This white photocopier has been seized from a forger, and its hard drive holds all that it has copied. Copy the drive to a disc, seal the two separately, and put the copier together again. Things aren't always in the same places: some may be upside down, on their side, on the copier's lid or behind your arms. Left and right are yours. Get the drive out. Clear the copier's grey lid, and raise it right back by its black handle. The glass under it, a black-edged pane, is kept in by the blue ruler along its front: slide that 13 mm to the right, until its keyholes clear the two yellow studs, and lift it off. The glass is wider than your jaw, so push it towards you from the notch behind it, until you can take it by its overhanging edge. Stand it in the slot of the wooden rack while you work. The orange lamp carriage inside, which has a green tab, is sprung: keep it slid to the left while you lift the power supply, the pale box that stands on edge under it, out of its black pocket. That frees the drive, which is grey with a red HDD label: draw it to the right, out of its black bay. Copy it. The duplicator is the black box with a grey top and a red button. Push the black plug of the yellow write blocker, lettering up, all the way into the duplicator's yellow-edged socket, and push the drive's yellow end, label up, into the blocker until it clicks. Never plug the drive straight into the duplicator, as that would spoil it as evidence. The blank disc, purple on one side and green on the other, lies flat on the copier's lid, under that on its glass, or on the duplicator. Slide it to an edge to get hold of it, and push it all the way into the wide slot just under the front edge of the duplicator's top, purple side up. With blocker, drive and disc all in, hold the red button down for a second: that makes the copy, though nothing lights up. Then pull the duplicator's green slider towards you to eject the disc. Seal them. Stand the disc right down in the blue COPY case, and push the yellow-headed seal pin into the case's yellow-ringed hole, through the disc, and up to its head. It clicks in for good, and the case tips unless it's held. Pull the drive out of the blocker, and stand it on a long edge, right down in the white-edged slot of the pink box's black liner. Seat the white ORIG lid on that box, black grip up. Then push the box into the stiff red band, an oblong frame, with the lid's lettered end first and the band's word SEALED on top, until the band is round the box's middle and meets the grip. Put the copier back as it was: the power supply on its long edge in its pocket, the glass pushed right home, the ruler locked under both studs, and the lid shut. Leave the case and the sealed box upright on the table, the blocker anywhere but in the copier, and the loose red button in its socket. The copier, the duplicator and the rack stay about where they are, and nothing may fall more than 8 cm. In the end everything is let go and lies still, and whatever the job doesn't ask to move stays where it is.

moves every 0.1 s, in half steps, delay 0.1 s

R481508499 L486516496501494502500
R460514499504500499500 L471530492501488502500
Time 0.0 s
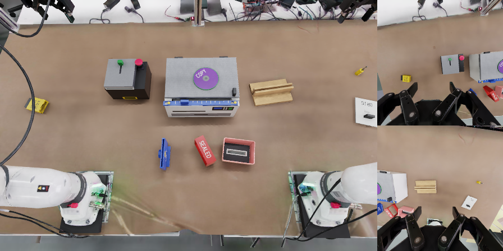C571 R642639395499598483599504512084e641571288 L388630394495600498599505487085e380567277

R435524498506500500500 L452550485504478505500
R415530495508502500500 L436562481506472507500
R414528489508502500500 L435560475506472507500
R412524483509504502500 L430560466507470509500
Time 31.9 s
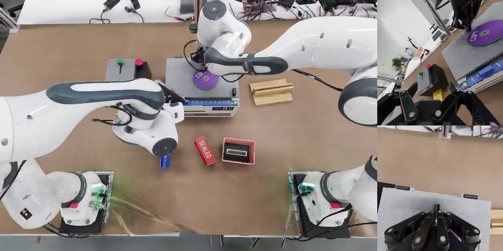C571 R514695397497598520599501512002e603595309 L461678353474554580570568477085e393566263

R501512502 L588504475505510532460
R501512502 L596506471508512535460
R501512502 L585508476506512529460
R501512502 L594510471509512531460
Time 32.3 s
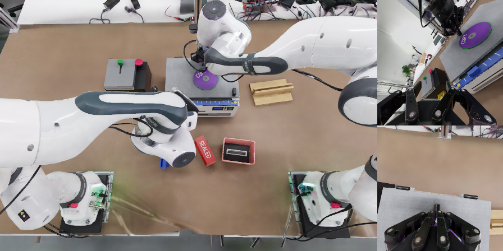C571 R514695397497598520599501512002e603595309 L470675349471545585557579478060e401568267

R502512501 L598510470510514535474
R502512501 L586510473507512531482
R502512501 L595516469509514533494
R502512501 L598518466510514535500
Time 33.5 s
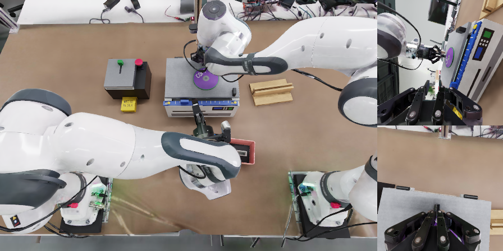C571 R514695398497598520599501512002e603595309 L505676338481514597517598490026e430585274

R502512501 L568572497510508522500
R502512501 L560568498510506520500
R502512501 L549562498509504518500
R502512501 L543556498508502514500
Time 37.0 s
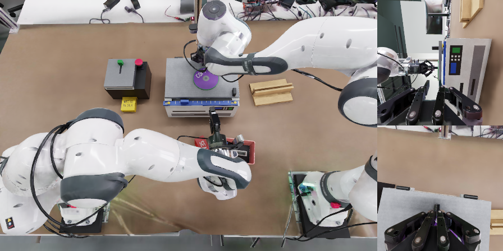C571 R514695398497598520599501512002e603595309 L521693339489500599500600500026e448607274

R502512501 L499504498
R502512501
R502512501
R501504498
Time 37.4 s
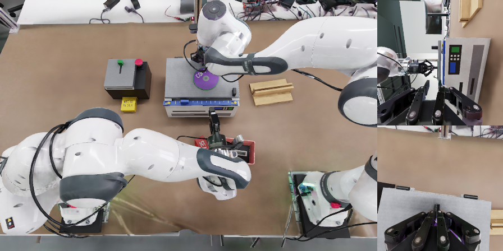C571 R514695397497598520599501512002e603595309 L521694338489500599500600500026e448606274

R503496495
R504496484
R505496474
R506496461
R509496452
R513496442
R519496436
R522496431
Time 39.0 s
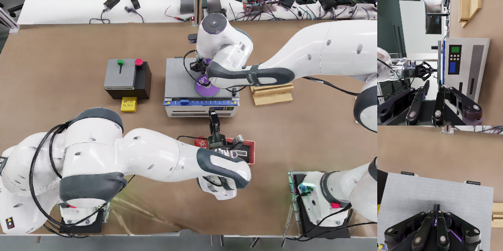C571 R513695385496598521599501514002e604589303 L521694338489501599500600499026e448606274

R527496442498506499498
R525496447498506499498
R525496447498506499498
R526496447498506499498
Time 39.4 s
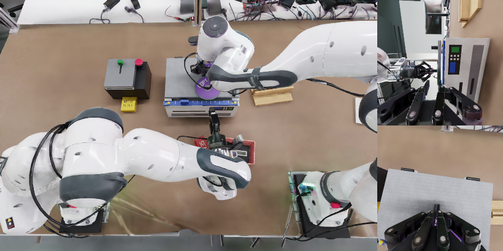C571 R514695382496598521599501514002e605587301 L521694338489501599500600499026e448606274

R526496445498506499498
R526496445497506497498
R525496449497506497498
R525496456497506497498
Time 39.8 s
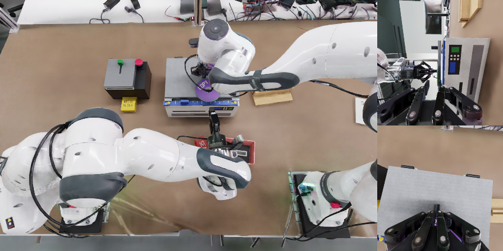C571 R514695380496598521599501514002e606586300 L521694338489501599500600499026e448606274

R524496460498506499498
R525496464498506499498
R523496464498506499498
R523496464498506499498
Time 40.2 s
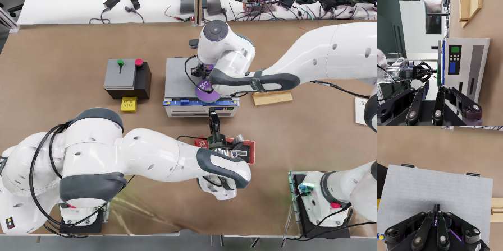C571 R514695379496598521599501514002e606586299 L521694338489501599500600499026e448606274

R522496469
R520496476
R515496487
R508496498
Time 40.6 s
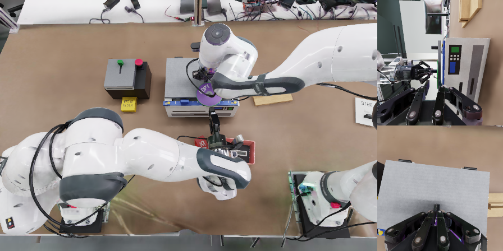C571 R517695374498598520599500512002e607584297 L521694338489501599500600499026e448606274

R502496506
R496496509
R494498508
R493498504
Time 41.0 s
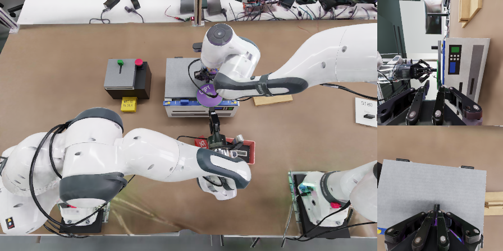C571 R518695374498598520599500511002e608583297 L521694338489501599500600499026e448606274

R491500505
R492500502
R493500504
R495500504
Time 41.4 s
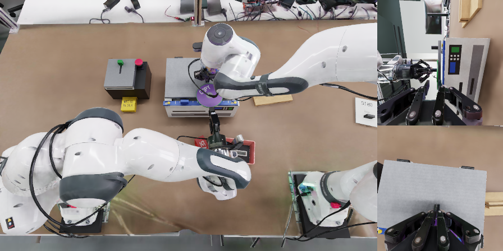C571 R518694374498598520599500511002e608583297 L521694338489501599500600499026e448606274

R495500504
R497502503
R496504501
R498506501
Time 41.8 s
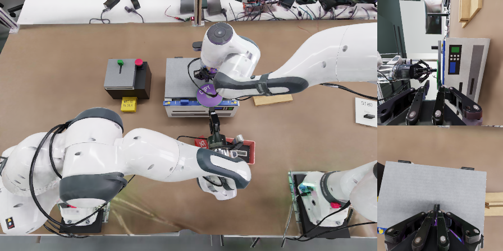C571 R517694375497598520599500511002e608583297 L521694338489501599500600499026e448606274

R498506501
R498506501
R498506501
R498504501
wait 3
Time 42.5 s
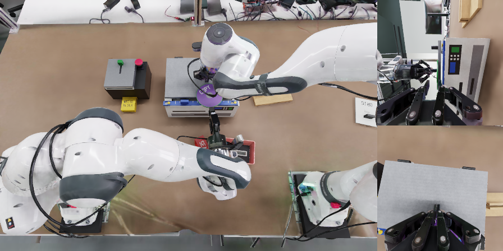C571 R517695375497598520599500512002e608583297 L521694338489501599500600499026e448606274

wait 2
L503504512
L507508523
L507508523
L506508529
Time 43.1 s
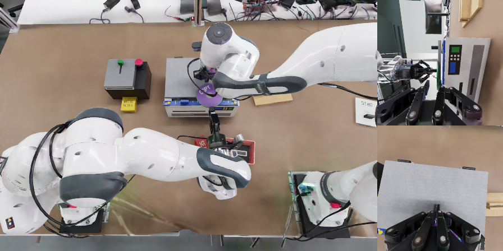C571 R517695375497598520599500512002e608583297 L521694339488501599500600499026e448606274

L507506531
L509506531
L510504526
L511502524
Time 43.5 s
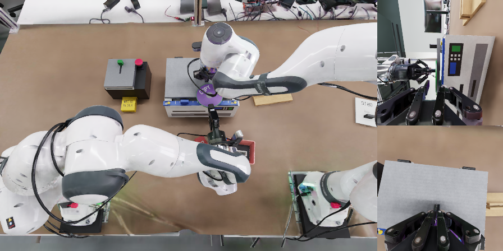C571 R517695375497598520599500512002e608583297 L520695343487502599501600498026e448607276

L511500524502504501500
L512500526503506503500
L512498526505506503500
L514498521505506503500
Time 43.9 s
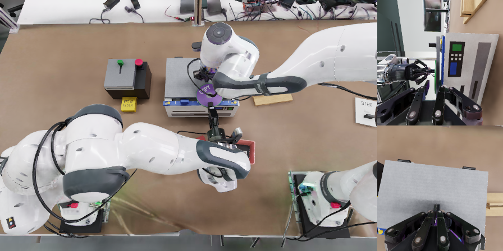C571 R517695375497598520599500512002e608583297 L519695345486502599501600498026e447607277

L516498514505506503500
L517498510505508503500
L519498509503508503500
L519496509503508503500
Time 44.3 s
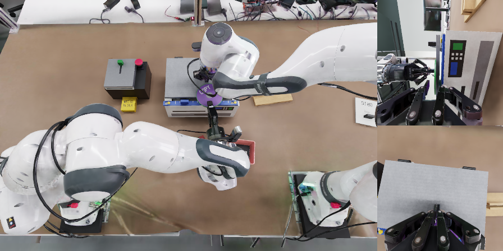C571 R517695375497598520599500512002e608583297 L519695346486502599501600498026e447607277

L515498508503506503500
L508498506
L504500505
L503500503
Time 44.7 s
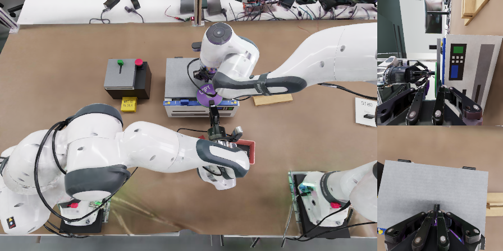C571 R517695375497598520599500512002e608583297 L521695347488500599501600500026e448607277

L501500502501500502474
L501502502501500502474
L501502502500500500475
L500500500500500500491
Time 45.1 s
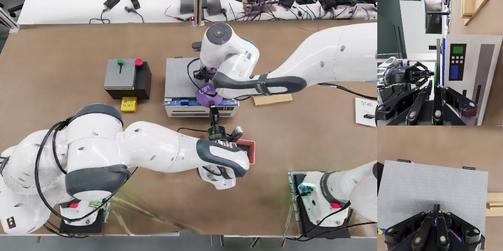C571 R517695375497598520599500512002e608583297 L521695348489500599500600500007e448608277

hold
hold
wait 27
L499490482
L500480465
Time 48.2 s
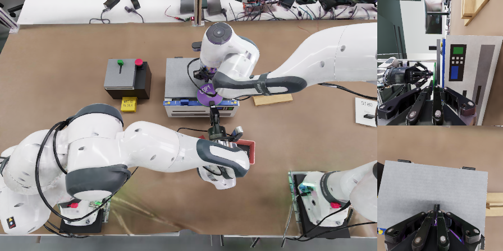C571 R517694375498598520599500512002e608583297 L522695348489500599500600500004e448608277

L506462455490498501497
L507446452480496502497
L489432462468494505497
L471426473462494505497
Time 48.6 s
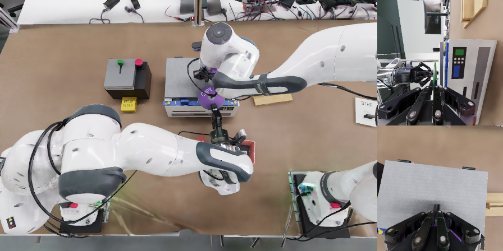C571 R517694375498598520599500512002e608583297 L523690342488504599499600496004e446604276

L443436481461494503497
L420448488463496502497
L420468489471496502497
L411482488476498503497
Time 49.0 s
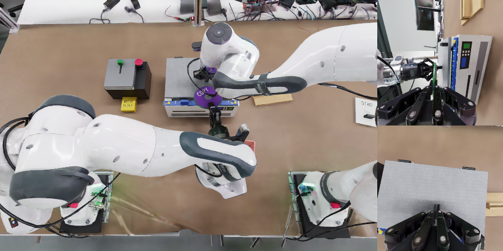C571 R517694375498598520599500512002e608583297 L517679338483520597497598479004e436591275

L408490485478498502497
L414494483480498502497
L408494485482498501497
L404492486484498501497
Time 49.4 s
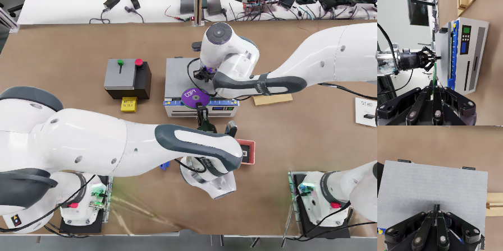C571 R517695375498598520599500512002e608583297 L505677336481528594496595470004e425581273

L404492486485498500497
R501488502 L401494487487498499497
R499476502 L399496489489498499497
R499466504 L399498489489498499497
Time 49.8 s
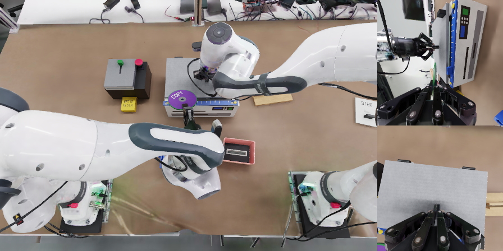C571 R517694375498598520599500511002e608583297 L491676335479533592495594465004e415574270

R501456498508500500540 L399502489491498498497
R503448489514500498540 L400504491493498498497
R505446480518502499540 L402504491495498497497
R518452470526506497528 L402508492496498495497
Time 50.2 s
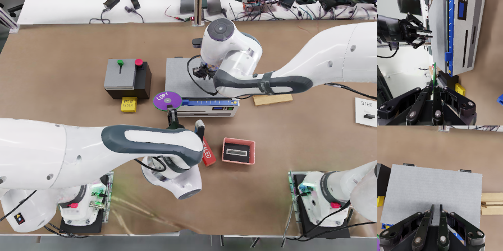C571 R517688374497597522599501511023e609581294 L476677334477535591493593463004e405570265

R529456465532508497515 L403512494498496494497
R535460461537508500500 L403514496498496492497
R542472459538506502500 L406518498500496492497
R549480459538506502500 L406522500501496489497
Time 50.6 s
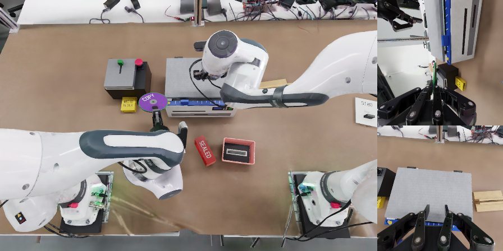C571 R520682368500594535600498507044e613575286 L461679334476534591490592463004e398567260

R553486458536504502500 L407522502503494489497
R539490470528502503500 L434516502503496489497
R541494468528502504500 L440516507505498488497
R545498468530502504500 L441520511507500490497
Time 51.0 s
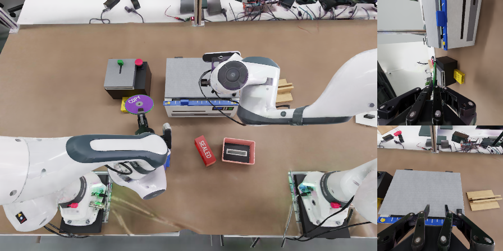C571 R527680361502587549600496503044e619571277 L446683334473532591491593464004e393566257

R552502462535502505500 L434526515507500490497
R537500469526500503500 L454520513506502490497
R537500469524498506500 L452522516507502490497
R536498473524498506500 L451524518511502488497
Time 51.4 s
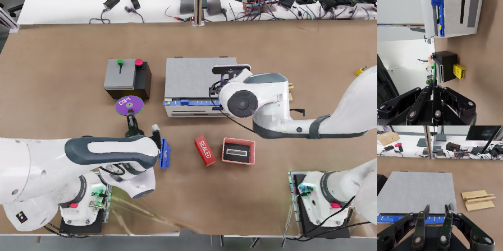C571 R535682356503580560600496499044e623568272 L435687334471529591492594467004e392566257

R538502474526498505500 L446528522513502488497
R542508471524498506500 L438538524516500489497
R540510474526498505500 L437548526518498491497
R530504481522498504500 L456546521517498493497
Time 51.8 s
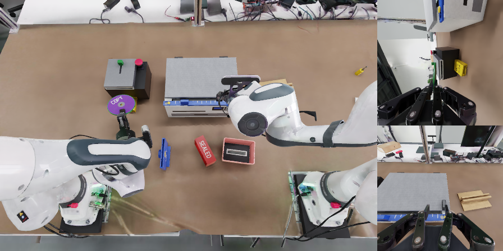C571 R542684353503574567600498498044e626567268 L424690337471524593494596474004e393566259

R523502485522496504500 L465556522517498493497
R518500491520496505500 L470562525519498493497
R507496494518496503500 L485554521514498492497
R499492496513496502500 L492558523517496493497
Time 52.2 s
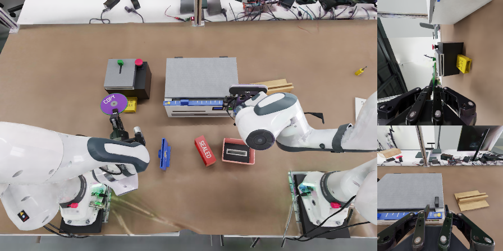C571 R548687350504569573600499496044e628567266 L415694339470514594495599483004e402569267

R489488499509494504500 L504558528519496493497
R484484502509494504500 L512550528516498491497
R482484503507494504500 L516554527514498492497
R484486502507494504500 L520554526514498492497
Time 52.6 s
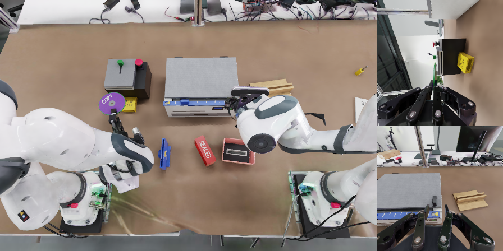C571 R550687350504567574600499496044e628567265 L412698341469506595496600492004e414576277

R486488502507494502500 L522548525514498492497
R490492501504496501500 L523542523512500492497
R496496501 L523540521509502493497
L522536519507504494497
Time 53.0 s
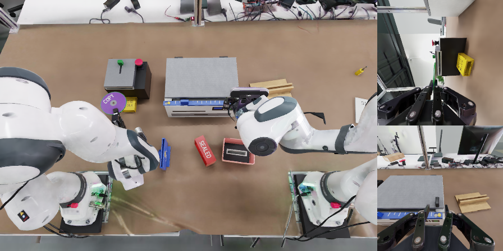C571 R548685349501565576600500498044e629566265 L413703344466501594497600497004e422583285

R501500504 L521534517504504493497
R501502504 L519532517504504493497
R501502504 L519528515504504493497
L518522513504504493497
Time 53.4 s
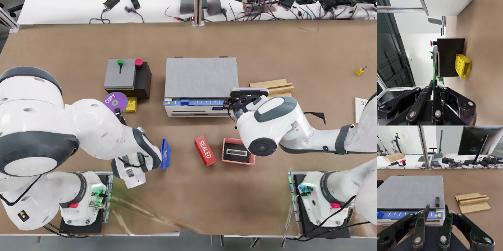C571 R548685350501565576600500499044e629566264 L413706345466501594497600498004e425586288

L518518512505504495497
L519516509503504495497
L519516507502504493497
L517516508502504493497
